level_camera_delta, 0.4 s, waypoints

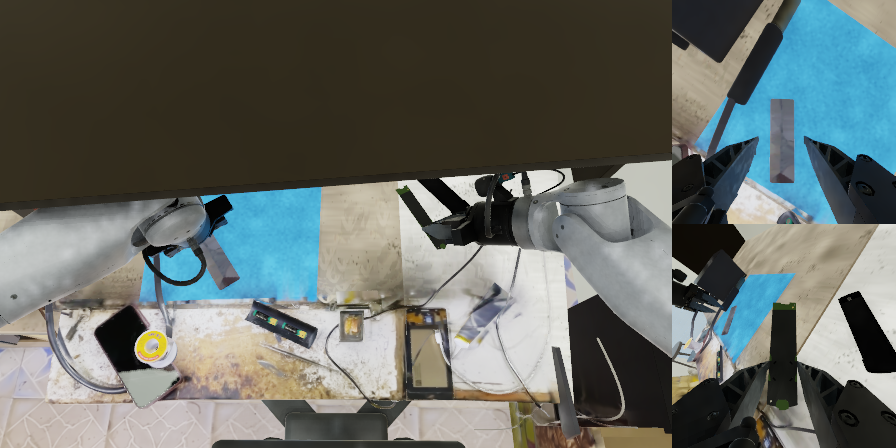R 161 751 302, -69 68 24, 68 51 52, 31. L -228 777 288, -9 98 16, 83 -1 56, 54. Camera 837, 0 93 38, 100 0 0

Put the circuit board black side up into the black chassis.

R546539516521488450495 L501502501500501502501
